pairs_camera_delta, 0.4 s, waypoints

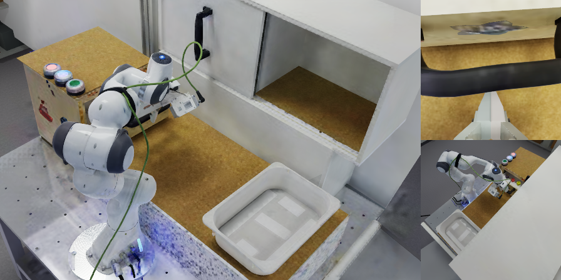R -226 -79 1834, -19 59 79, 74 -44 51, 0. Camera 1294, 5 -76 -65

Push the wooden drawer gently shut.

position x=-58 y=-43 z=+44 rotation rx=-1.0 ry=-1.0 rz=+1.7
